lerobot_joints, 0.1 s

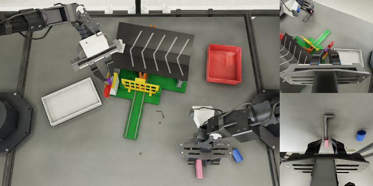R joints 12 8 42 33 42 78, -139 -184 19, -37 1 -93, -2 -100 0, 39. L joints 38 14 17 -47 76 119, 109 96 119, -64 -33 -69, -47 88 1, 14. Camera -146 -1 780, 30 0 -95, -1 -100 0
{"right_j1.pos": 12.4, "right_j2.pos": 7.6, "right_j3.pos": 42.4, "right_j4.pos": 33.4, "right_j5.pos": 41.7, "right_j6.pos": 77.8, "right_grip.pos": 62, "left_j1.pos": 37.8, "left_j2.pos": 13.9, "left_j3.pos": 16.9, "left_j4.pos": -46.7, "left_j5.pos": 76.4, "left_j6.pos": 119.2, "left_grip.pos": 23}

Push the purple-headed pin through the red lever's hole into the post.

{"right_j1.pos": 12.6, "right_j2.pos": 8.1, "right_j3.pos": 42.5, "right_j4.pos": 33.8, "right_j5.pos": 41.1, "right_j6.pos": 77.3, "right_grip.pos": 56, "left_j1.pos": 37.6, "left_j2.pos": 14.2, "left_j3.pos": 16.6, "left_j4.pos": -46.3, "left_j5.pos": 76.4, "left_j6.pos": 118.7, "left_grip.pos": 48}
